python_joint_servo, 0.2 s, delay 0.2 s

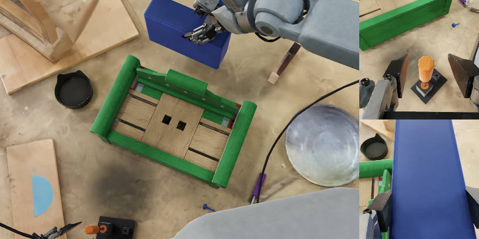R joints 12 43 -64 90 71 -31 -7, 596 -67 352, 43 51 -75, 79 -61 3, 69. L joints 141 -46 -66 -113 -18 -18 51, 132 290 277, 35 -68 -64, -89 -45 0, 49. Camera 109 56 1221, 26 -5 -96, -20 -98 0
right.servo_j([0.208, 0.757, -1.122, 1.577, 1.247, -0.549, -0.125])
right.gripper.move(0.069)
left.servo_j([2.466, -0.811, -1.144, -1.973, -0.320, -0.318, 0.898])
left.gripper.move(0.049)

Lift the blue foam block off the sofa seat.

right.servo_j([0.075, 0.890, -1.187, 1.251, 1.214, -0.346, -0.168])
right.gripper.move(0.058)
left.gripper.move(0.048)
